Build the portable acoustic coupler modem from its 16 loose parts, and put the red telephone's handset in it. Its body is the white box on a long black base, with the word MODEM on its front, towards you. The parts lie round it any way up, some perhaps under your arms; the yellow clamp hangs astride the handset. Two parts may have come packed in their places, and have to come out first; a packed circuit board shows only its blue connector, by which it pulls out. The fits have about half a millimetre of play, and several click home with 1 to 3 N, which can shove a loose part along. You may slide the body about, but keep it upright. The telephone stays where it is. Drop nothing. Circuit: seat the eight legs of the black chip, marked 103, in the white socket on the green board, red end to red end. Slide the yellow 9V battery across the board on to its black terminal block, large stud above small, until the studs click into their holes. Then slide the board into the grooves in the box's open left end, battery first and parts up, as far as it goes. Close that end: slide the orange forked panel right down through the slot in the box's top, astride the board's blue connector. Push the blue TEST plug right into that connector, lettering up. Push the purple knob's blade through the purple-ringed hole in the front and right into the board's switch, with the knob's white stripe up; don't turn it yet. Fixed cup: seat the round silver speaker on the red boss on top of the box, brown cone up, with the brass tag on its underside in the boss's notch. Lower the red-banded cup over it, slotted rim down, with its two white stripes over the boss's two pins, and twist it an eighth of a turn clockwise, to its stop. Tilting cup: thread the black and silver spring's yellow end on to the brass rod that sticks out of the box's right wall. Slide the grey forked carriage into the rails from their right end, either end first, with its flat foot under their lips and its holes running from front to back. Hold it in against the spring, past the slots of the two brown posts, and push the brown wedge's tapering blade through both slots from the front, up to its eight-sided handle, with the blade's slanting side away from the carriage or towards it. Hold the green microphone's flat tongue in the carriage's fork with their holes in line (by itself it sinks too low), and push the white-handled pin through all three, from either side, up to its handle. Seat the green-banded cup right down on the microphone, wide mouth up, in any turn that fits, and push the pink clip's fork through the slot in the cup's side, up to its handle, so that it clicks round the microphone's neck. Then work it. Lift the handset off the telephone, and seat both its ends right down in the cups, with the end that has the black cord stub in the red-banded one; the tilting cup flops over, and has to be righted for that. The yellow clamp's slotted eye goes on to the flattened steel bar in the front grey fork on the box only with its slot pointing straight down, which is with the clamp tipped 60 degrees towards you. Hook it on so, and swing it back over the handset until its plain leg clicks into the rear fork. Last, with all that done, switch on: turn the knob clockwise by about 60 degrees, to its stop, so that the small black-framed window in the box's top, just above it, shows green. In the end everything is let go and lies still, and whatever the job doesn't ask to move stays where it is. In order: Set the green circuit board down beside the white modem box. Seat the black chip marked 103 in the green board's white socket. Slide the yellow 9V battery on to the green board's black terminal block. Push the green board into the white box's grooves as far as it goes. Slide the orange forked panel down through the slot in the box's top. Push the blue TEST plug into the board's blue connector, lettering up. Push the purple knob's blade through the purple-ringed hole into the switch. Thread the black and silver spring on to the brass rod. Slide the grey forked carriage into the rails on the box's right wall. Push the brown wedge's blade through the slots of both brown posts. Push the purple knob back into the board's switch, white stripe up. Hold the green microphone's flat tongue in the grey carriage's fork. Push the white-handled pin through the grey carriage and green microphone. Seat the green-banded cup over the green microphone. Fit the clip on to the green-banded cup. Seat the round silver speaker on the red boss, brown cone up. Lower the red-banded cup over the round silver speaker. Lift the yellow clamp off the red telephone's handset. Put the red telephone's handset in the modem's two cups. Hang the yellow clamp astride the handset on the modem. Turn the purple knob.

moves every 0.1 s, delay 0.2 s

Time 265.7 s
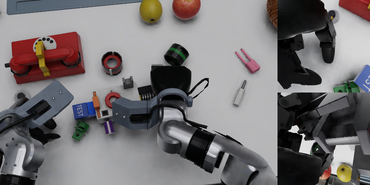C571 R508694319497600501483499598065e542648270 L452687297555579473534449421028e443648244

R523499503502510497490
R524500503502510497490
R521499503502509497490
R519499503502507497490
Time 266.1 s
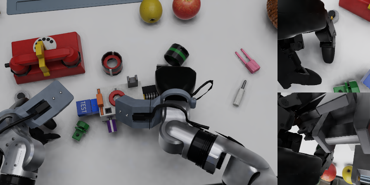C571 R510694319496600501488499599065e542648270 L452687297555579473534449421028e443648244

R517500503502506496490
R515500504502505496490
R514500504502505496490
R514499504502504497490
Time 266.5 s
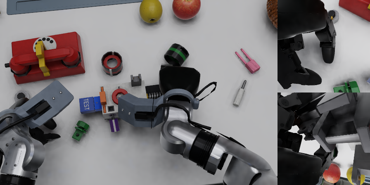C571 R511694319497600501490499599065e543649270 L452687297555579473534449421028e443648244

R513499503502504497490
R510500503501503497490
R504500501
hold
